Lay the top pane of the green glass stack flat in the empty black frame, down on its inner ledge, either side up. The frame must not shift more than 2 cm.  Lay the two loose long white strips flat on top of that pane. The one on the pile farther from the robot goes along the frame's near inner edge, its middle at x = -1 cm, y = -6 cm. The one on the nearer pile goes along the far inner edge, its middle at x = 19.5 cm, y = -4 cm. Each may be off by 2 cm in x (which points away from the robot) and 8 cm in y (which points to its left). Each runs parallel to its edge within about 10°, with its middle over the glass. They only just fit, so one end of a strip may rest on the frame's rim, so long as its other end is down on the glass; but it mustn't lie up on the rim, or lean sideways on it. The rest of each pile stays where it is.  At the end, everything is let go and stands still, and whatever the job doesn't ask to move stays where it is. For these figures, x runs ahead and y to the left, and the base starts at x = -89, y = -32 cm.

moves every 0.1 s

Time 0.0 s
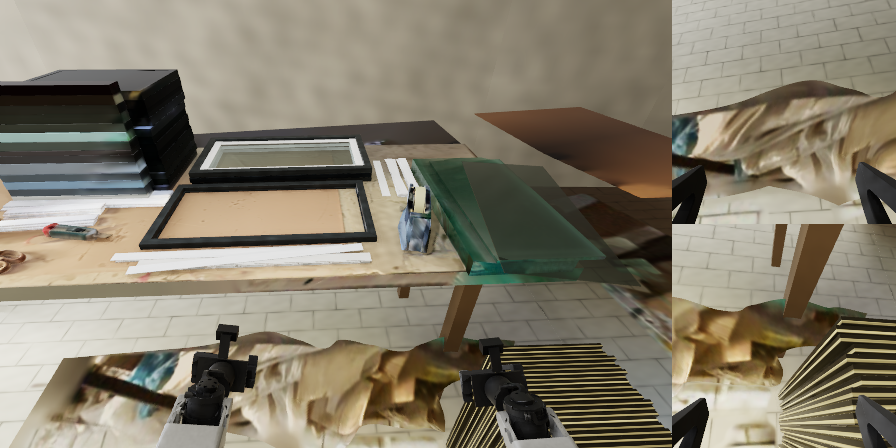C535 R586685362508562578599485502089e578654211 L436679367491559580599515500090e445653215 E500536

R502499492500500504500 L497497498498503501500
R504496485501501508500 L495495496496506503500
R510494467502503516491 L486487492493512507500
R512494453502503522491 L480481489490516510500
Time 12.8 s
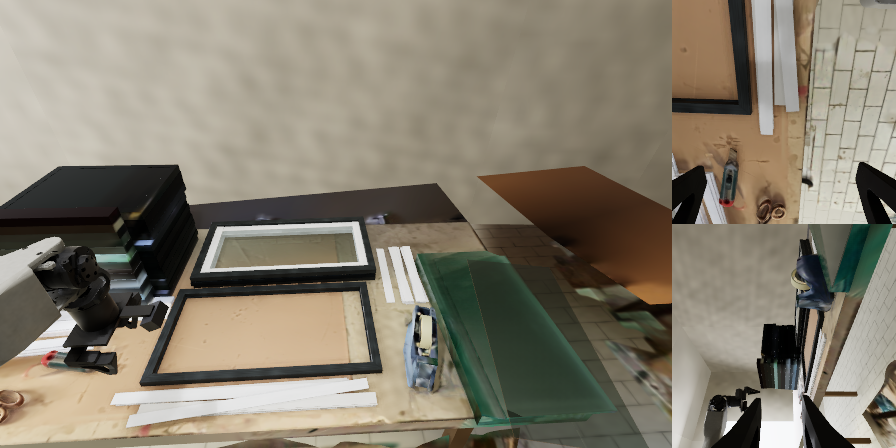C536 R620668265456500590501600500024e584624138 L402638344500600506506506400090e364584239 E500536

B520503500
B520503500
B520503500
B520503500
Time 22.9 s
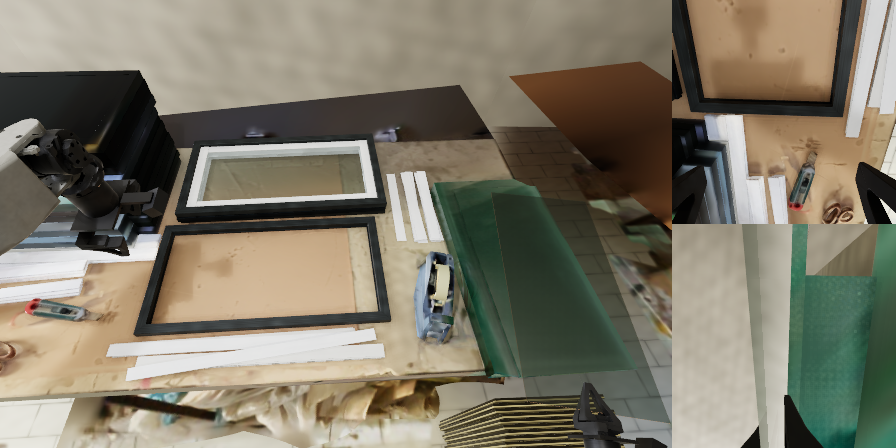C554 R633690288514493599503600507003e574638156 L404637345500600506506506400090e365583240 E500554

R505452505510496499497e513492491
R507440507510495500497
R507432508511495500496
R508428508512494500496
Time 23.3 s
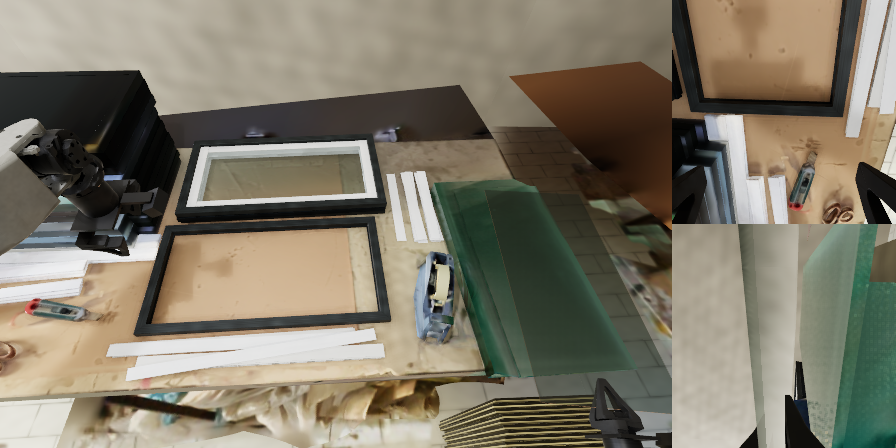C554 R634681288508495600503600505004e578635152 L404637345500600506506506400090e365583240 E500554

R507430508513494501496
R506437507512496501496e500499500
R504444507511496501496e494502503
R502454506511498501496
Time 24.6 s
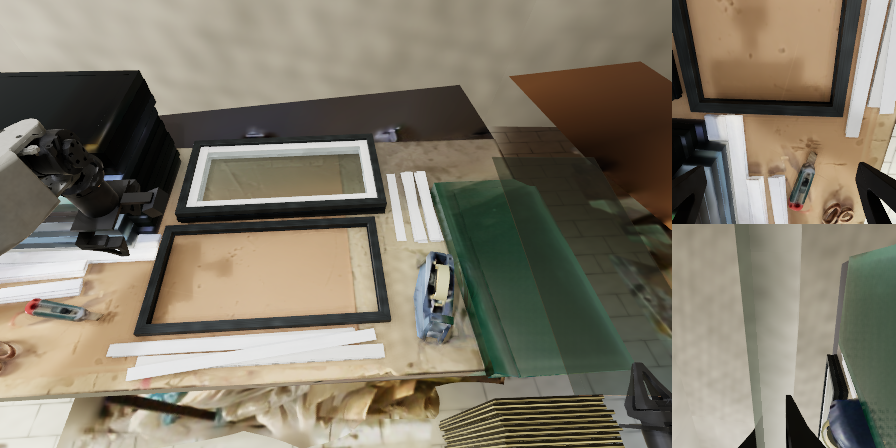C554 R637659291501486599501599514005e579634150 L404637345500600506506506400090e365583240 E500554

R500493501
hold
hold
hold
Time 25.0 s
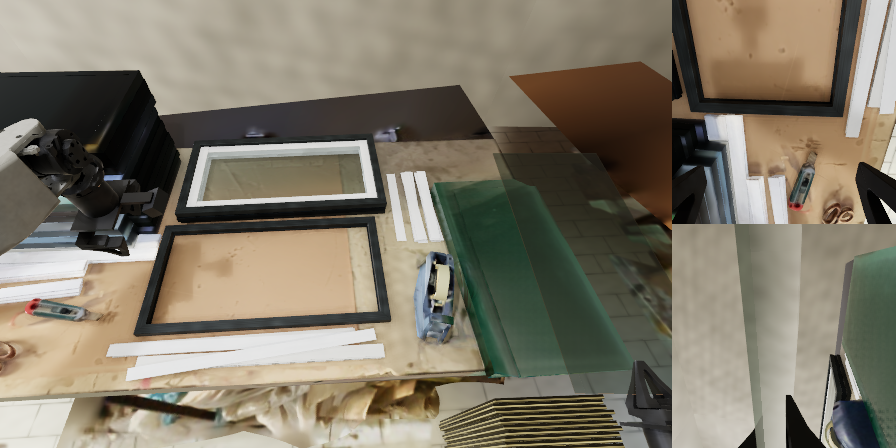C554 R637658291501484599502599515005e579635151 L404637345500600506506506400090e365583240 E500554

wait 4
R497498503501499501495
R495498506501497501495
R489498513500494500495
R485496520500492500495e506507513
R480495527500489500495e510510518
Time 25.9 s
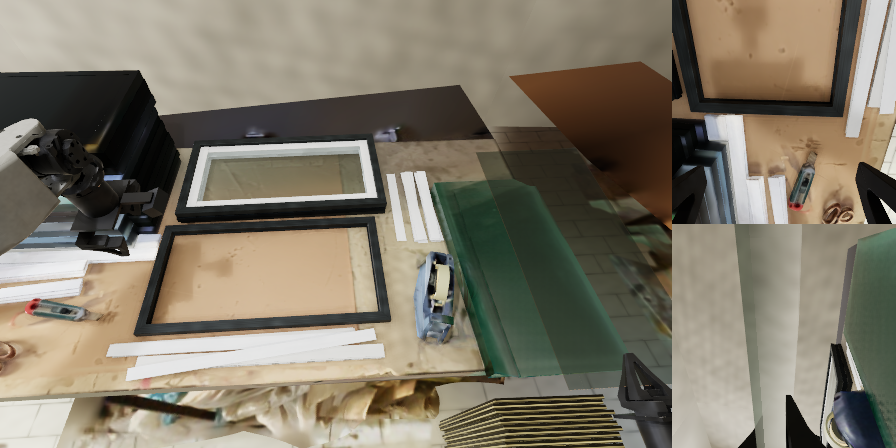C554 R634658294495485599501599515005e581636153 L404637345500600506506506400090e365583240 E500554

R477496532501488500495
R484496524500492500495
R484496523500492500495
R482496526500491500495
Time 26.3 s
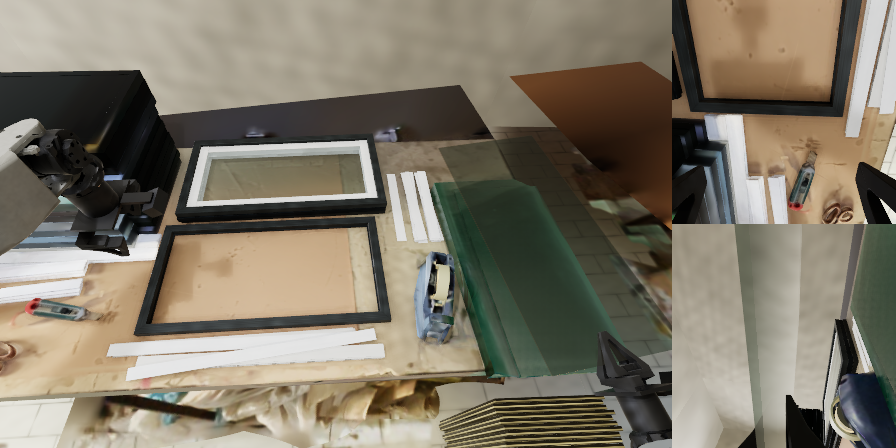C554 R626657304482484597498599516005e586639159 L404637345500600506506506400090e365583240 E500554

R478496531500488500495e534502518
R476494533500487500495e540500520
R479493532500487500495
R481493532500488500495
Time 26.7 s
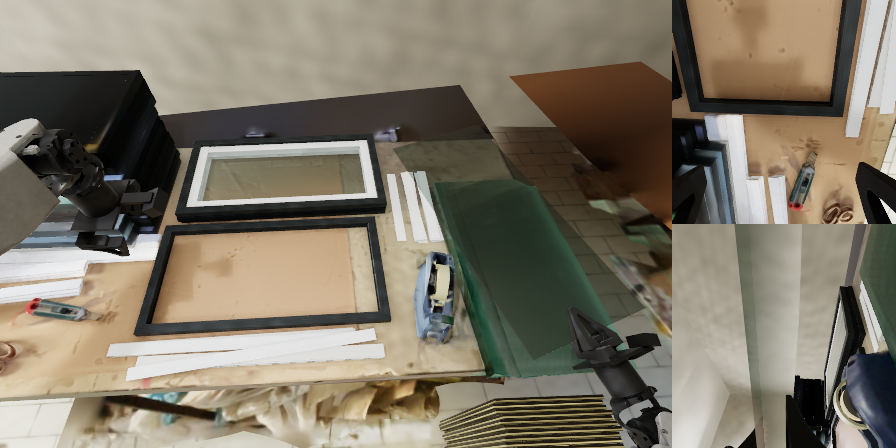C554 R616657317463485592496599514005e600641168 L404637345500600506506506400090e365583240 E500554

R480494533500489501495
R479494533501489501495e539497529
R479493532501488501495e545493531
R479493532500487500495e546492535
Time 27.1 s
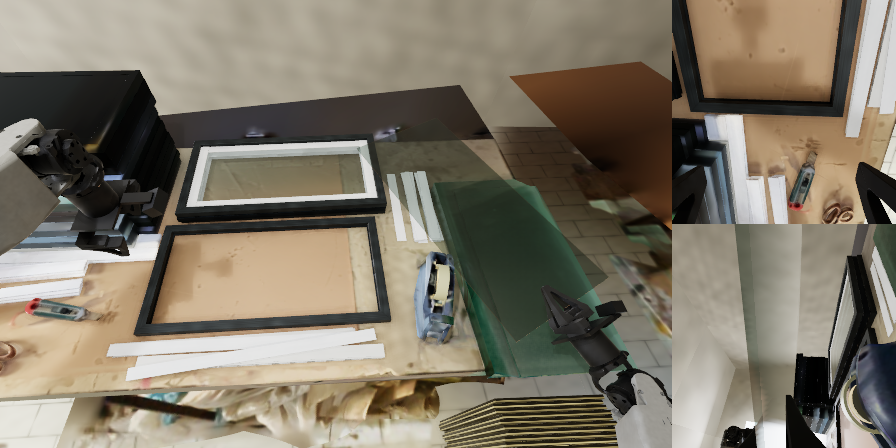C554 R606657328450485585492599513005e611641179 L404637345500600506506506400090e365583240 E500554

R481492535500487499495
R481491535501488500495
R481491534501489501495e531493544
R479492533501489501495e534489544
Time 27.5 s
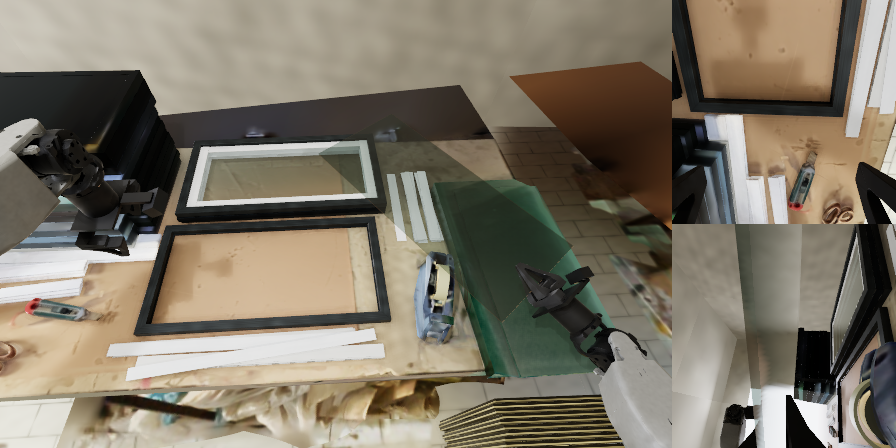C554 R596656340436485575490599511005e621641194 L404637345500600506506506400090e365583240 E500554

R481492533500487500495e533487548
R486489537501488499495
R486486538502490501495
R483487537502490502495e514490552
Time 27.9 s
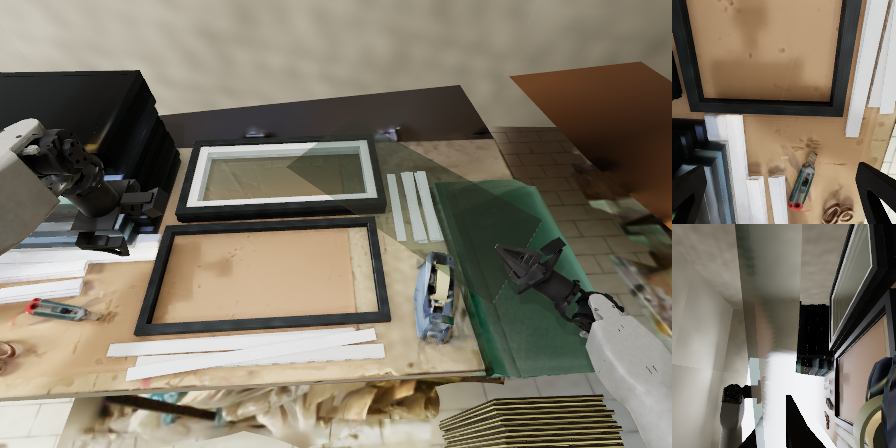C554 R589656352424486563490599509005e629638212 L404637345500600506506506400090e365583240 E500554

R480489535501489502495e516486554
R482489535500488500495e513485556
R485489539501489500495e505487558
R481488541501489501495e500487561
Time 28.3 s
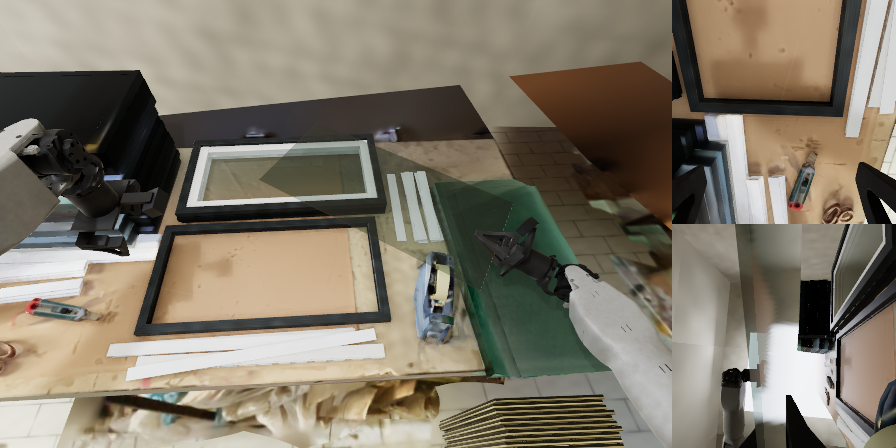C554 R581657361415488551490599506005e633634229 L404637345500600506506506400090e365583240 E500554

R474486539501487502495e502480566
R474486533501487501495e507475561
R470489530500486499495e508470562
R468491530500486498495e507466565
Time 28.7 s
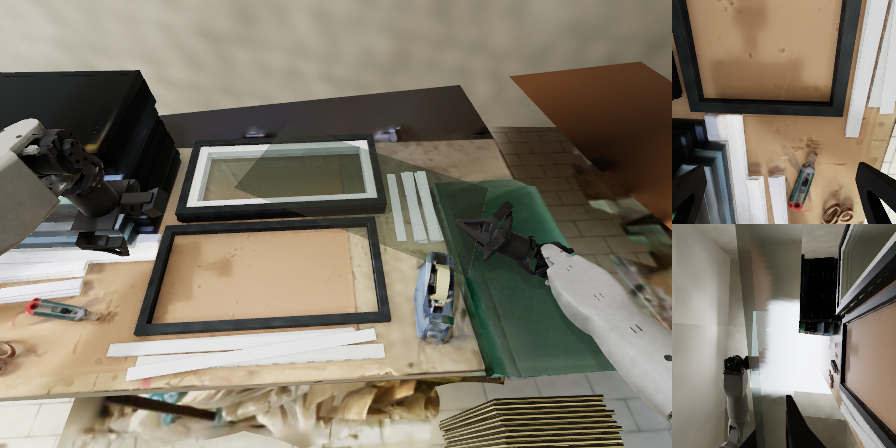C554 R572656367410487540488599505005e634631242 L404637345500600506506506400090e365583240 E500554

R476490526500489498495e507469554
R471489520500489498495e504471549
R464488515500489497495e501473545
R473487512500492499495e502477535
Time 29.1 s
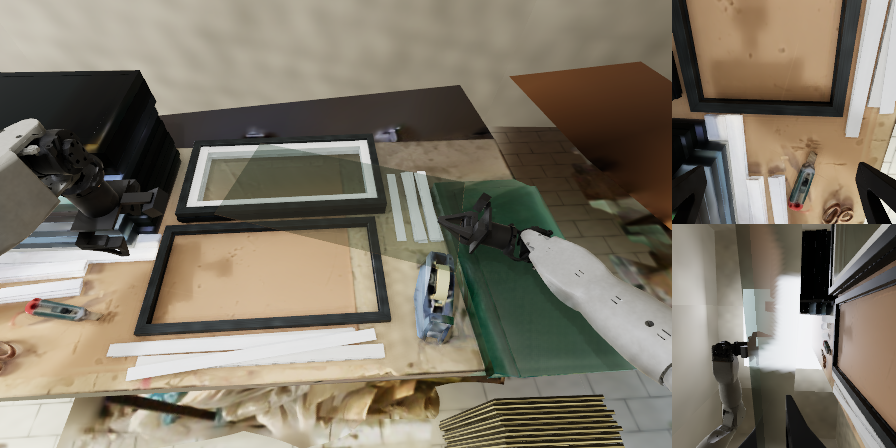C554 R561658370404492527492600502005e635623256 L404637345500600506506506400090e365583240 E500554

R471489507500493498495e499482527
R471490503500494498495
R480490503500497499495
R475493499499496500495
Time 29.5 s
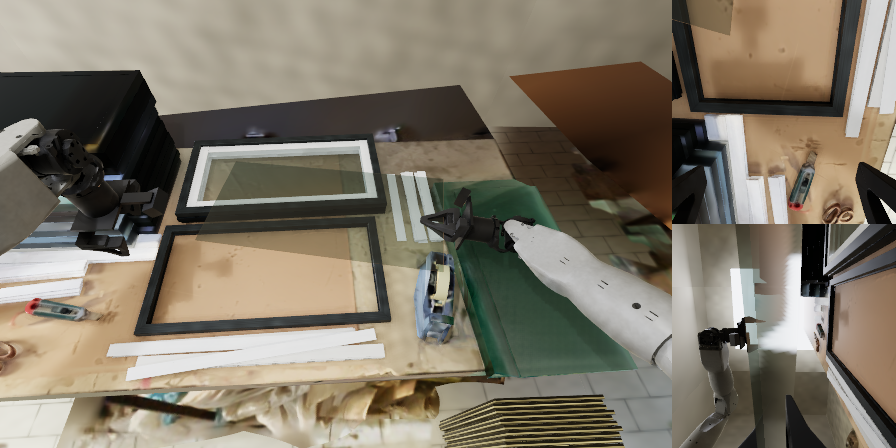C554 R551657369402497518497600501005e634619263 L404637345500600506506506400090e365583240 E500554

R467498494498494499495e497490517
R472498496499495499495e500485518
R471494497500495498495
R472489502500495498495
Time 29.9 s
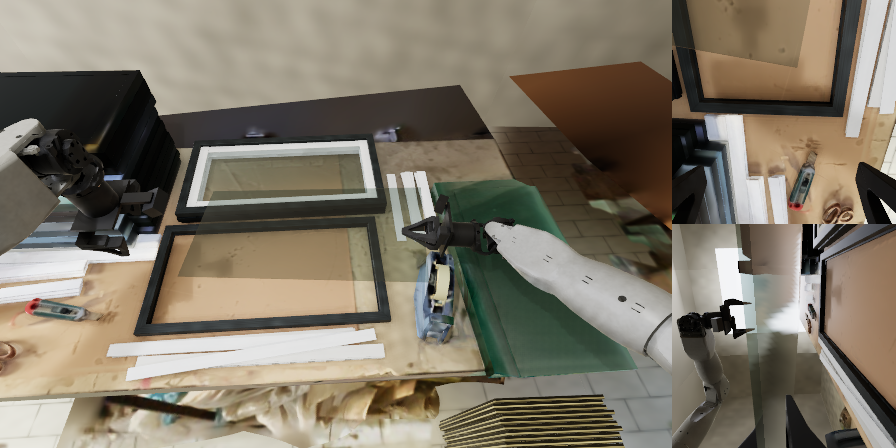C554 R541661364400502509502600498005e634617267 L404637345500600506506506400090e365583240 E500554

R477488505
R471492499499496500495e493489519
R465497494498494499495e491487522
R474496498499495498495
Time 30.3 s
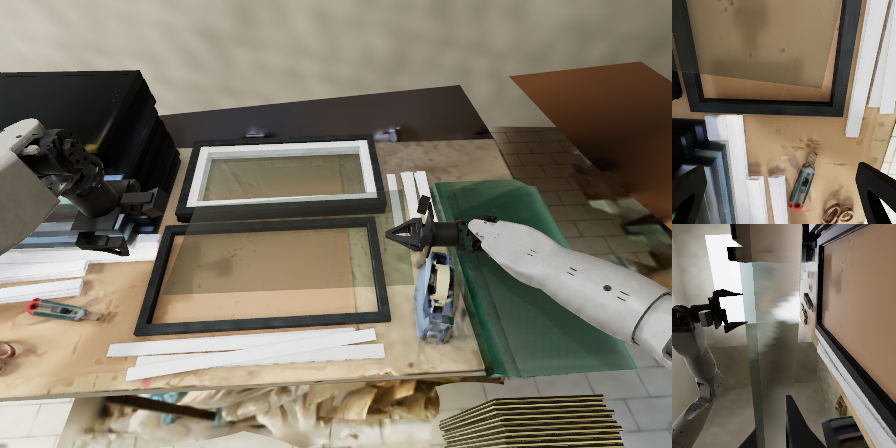C554 R530662361400507502507600497005e631615273 L404637345500600506506506400090e365583240 E500554

R475492502500496499495
R475493502500497501494
R475499500499497500494e488491519
R476505499499497499494e489489520
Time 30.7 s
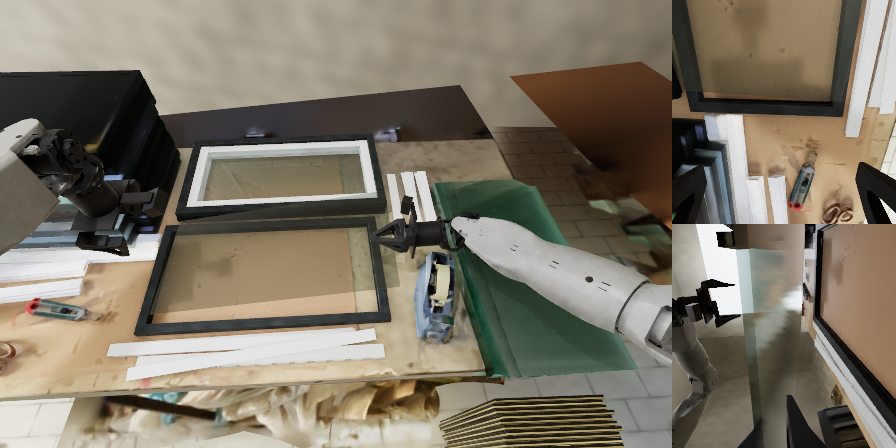C554 R522662360400507497508600497006e628614277 L404637345500600506506506400090e365583240 E500554

R486503503
R492501508500500500494
R496502509
R497504507e494492511
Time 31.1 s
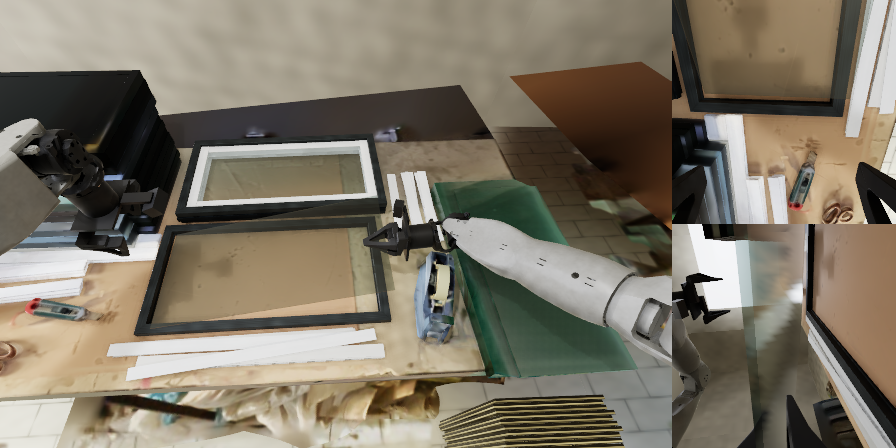C554 R519667359401510494510599497006e625613281 L404637345500600506506506400090e365583240 E500554

R497504504e496489512
R498500506
R498496510
R498495509500502503494
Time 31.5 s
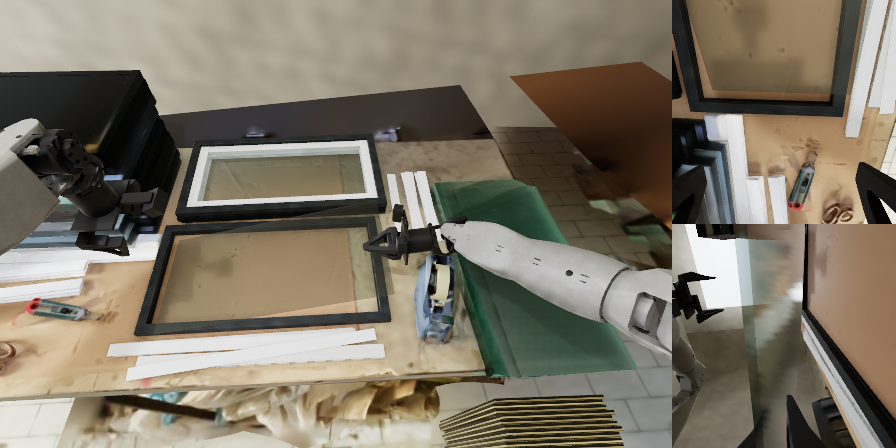C554 R519670359401510493511599496006e624611283 L404637345500600506506506400090e365583240 E500554

R497498506
R497502504e495495507
R497502504e495494507
R497498506
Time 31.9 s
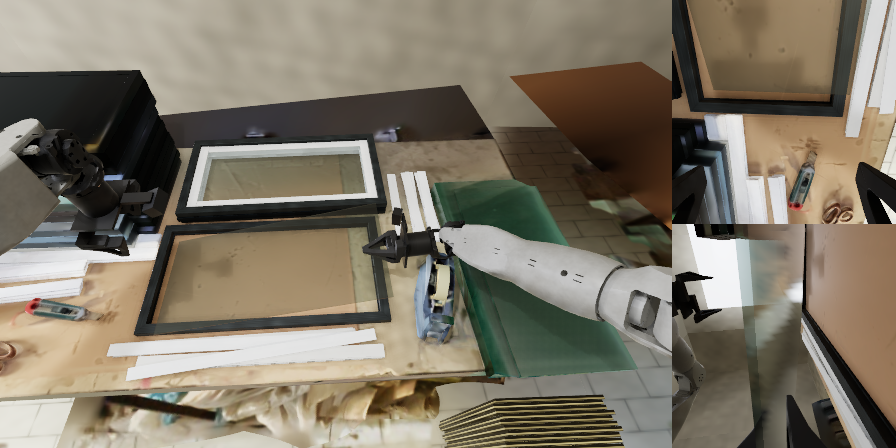C554 R519673358401510493510599496006e623610284 L404637345500600506506506400090e365583240 E500554

R497493509
R498494507
R498494506
R498494506
R498494506
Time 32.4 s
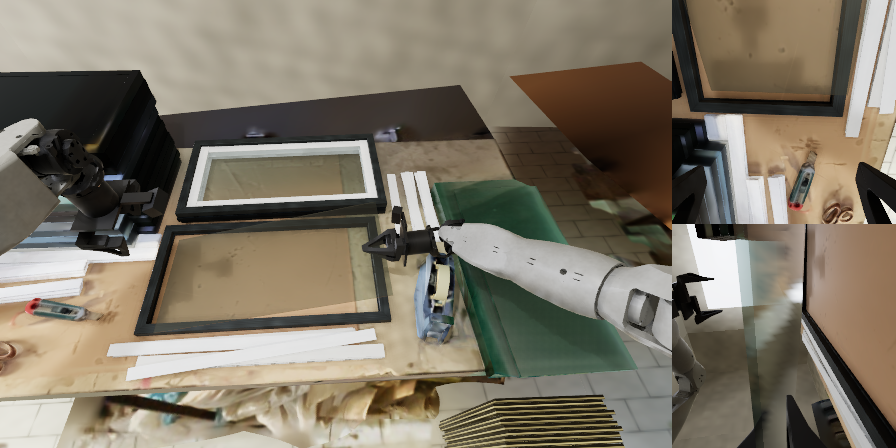C554 R519672359401510493510599497006e623610285 L404637345500600506506506400090e365583240 E500554

R498495505
R498495504
R499497502
hold
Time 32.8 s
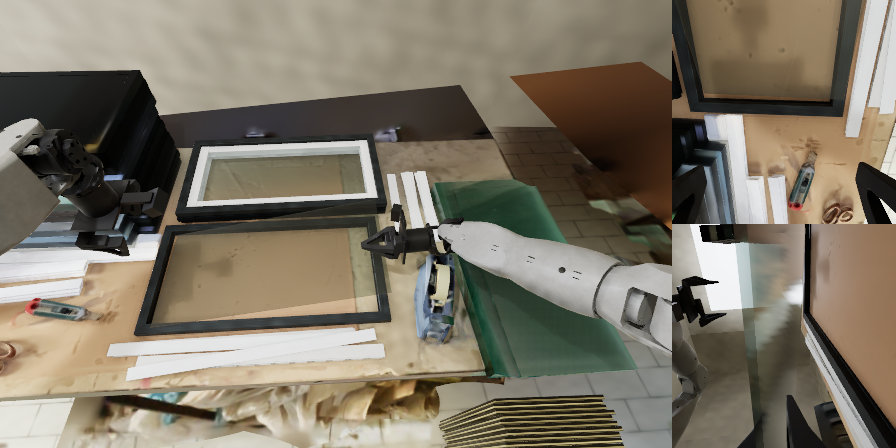C554 R518671360401509494509600496006e622610285 L404637345500600506506506400090e365583240 E500554

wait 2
R500500502500500499494
R500500503
R500500506501500498494
R500499507
R499499505
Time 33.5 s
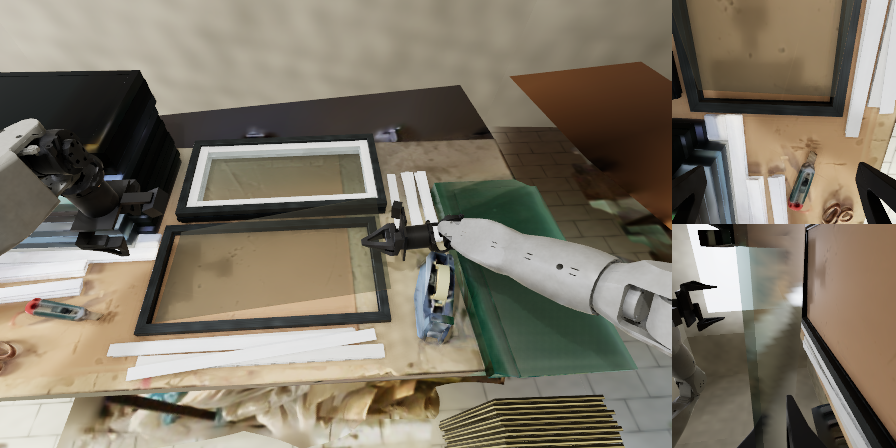C554 R518671363401510495510599497006e621610286 L404637345500600506506506400090e365583240 E500554

R499500503500500499494
R499500504
R500500504
R500499503501501500494
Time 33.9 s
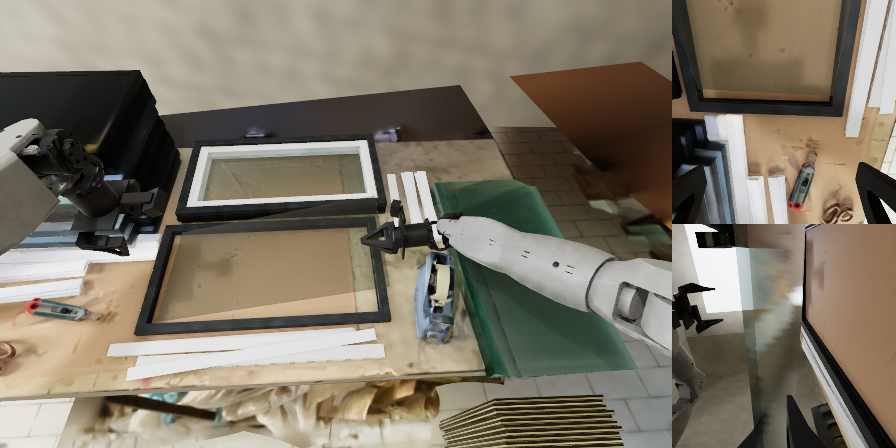C554 R518672364401511495511599496006e620610287 L404637345500600506506506400090e365583240 E500554

hold
R500498500501500499494
R499499500502500498494
R499499500
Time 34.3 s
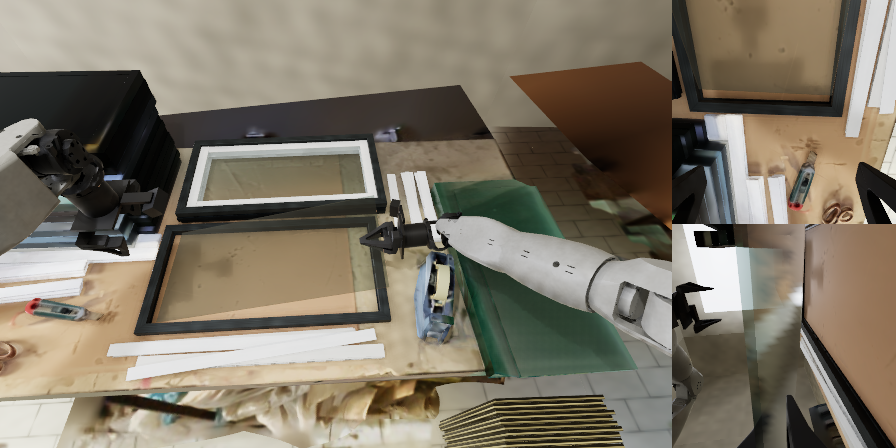C554 R517672363401512495512599498006e620610287 L404637345500600506506506400090e365583240 E500554

R500499500502499499494
R500500500502499498494
hold
R499501499
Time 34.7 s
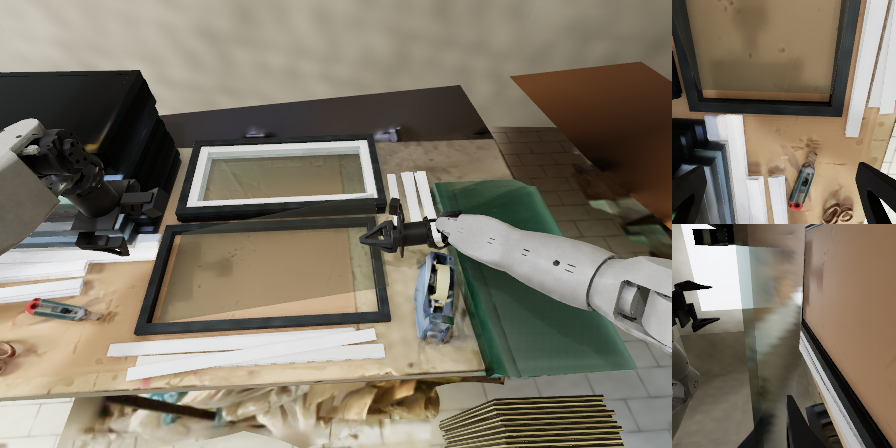C554 R517671364401513495513599499006e620609287 L404637345500600506506506400090e365583240 E500554

R500501498
R499501498
R500501499
R501502499
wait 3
R499501499
R497501499
R493501499
R489501499
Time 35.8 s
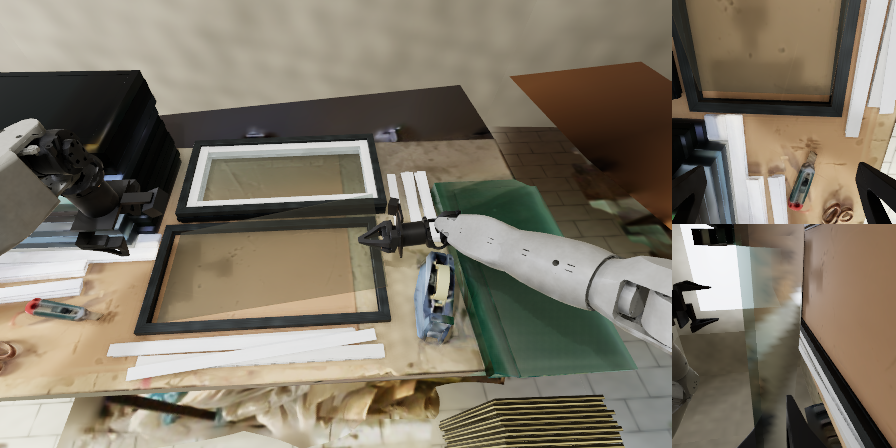C554 R516671364401513495513599499006e620609287 L404637345500600506506506400090e365583240 E500554

R487501498501500499494
R487501498
R492501498501500497494
R496502498501500494495
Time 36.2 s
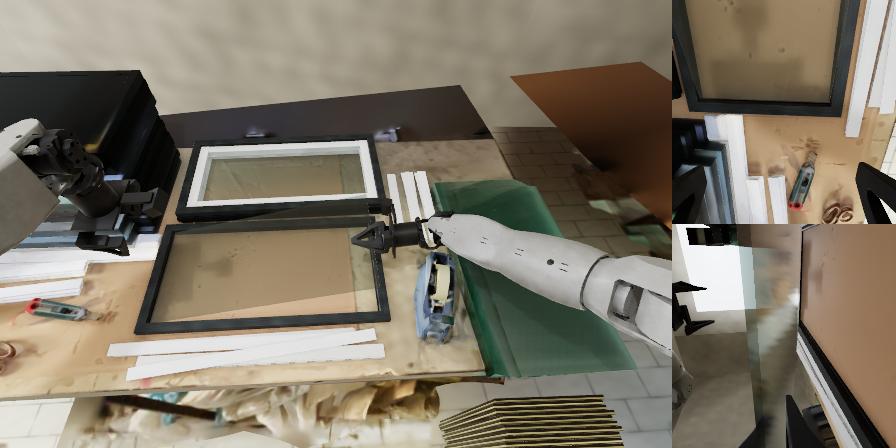C554 R512671363401514495514599500005e618610288 L404637345500600506506506400090e365583240 E500554

R499502498501499493508
R502502499501499494500
R503503499501500495518
R503507498501500495518
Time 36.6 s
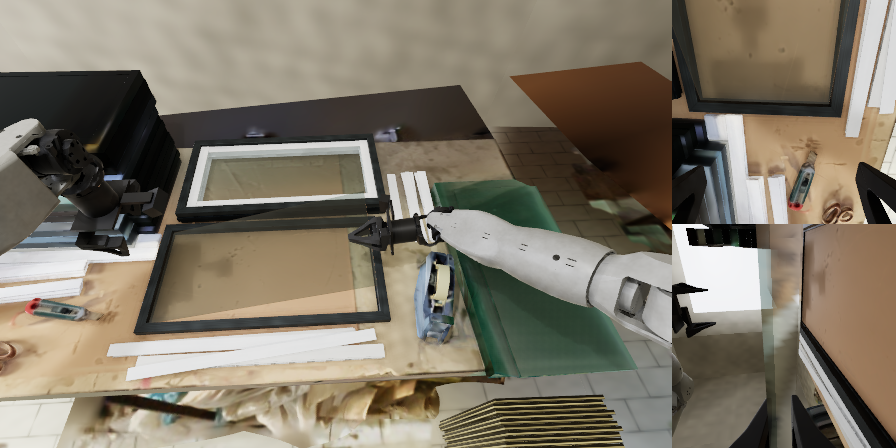C554 R510668363401516495516599500017e620608288 L404637345500600506506506400090e365583240 E500554

R505513498501499493532
R505515497501499493523
R505515497501499494511
R504510497501499496500
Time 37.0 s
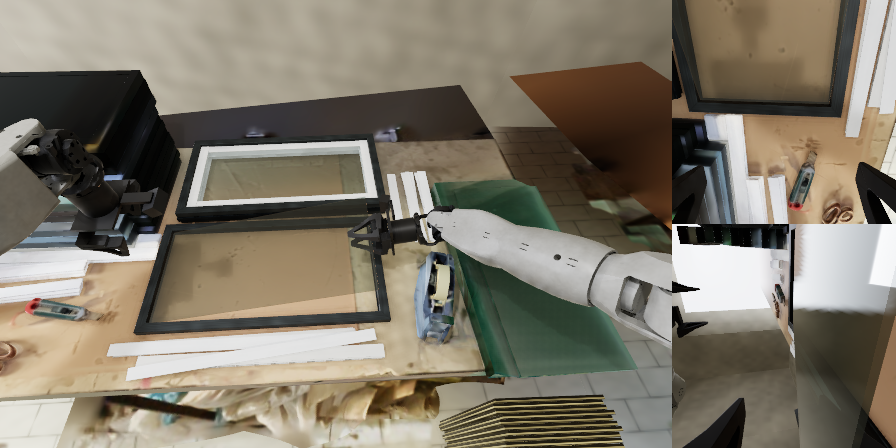C554 R511669363402520495519598502044e620608288 L404637345500600506506506400090e365583240 E500554

R503508498
R502505499
R501503499500500499522
R501502500500500499522
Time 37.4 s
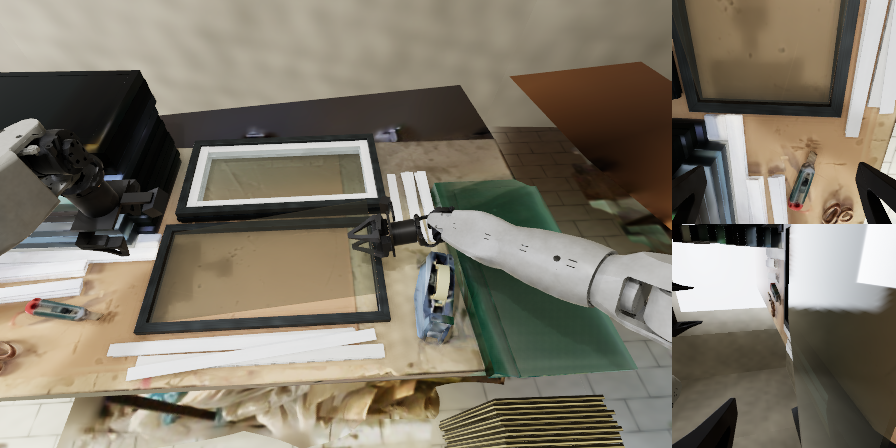C554 R511671363402521495521598502060e620608288 L404637345500600506506506400090e365583240 E500554

R501501500500500499511
hold
hold
hold
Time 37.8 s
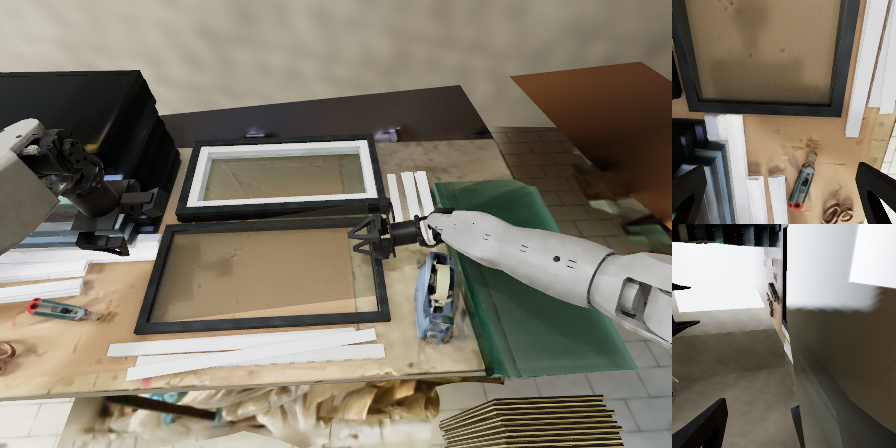C554 R512672363403522495522598502066e620608288 L404637345500600506506506400090e365583240 E500554

R500498500500500500519
R500498501500500500519
R500498500500500500511
hold
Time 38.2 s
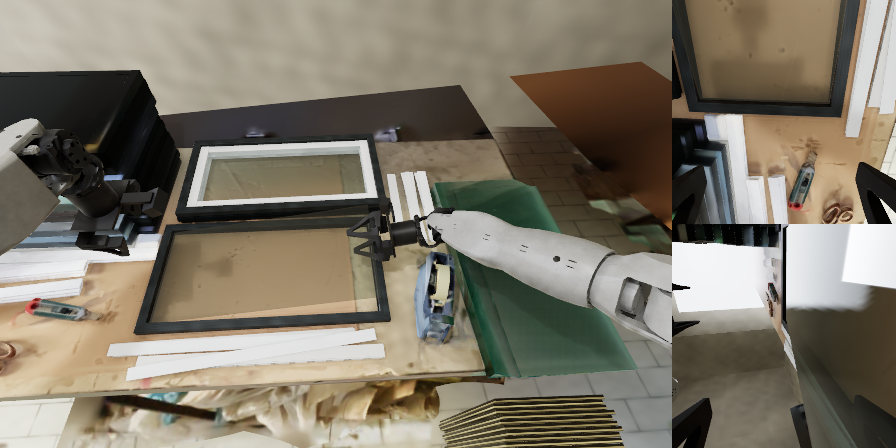C554 R512672363403522495522598502085e620608288 L404637345500600506506506400090e365583240 E500554

R500498501
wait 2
R500499500
hold
R500503500500500495500
R500507500500500491500
R499508499501500489500
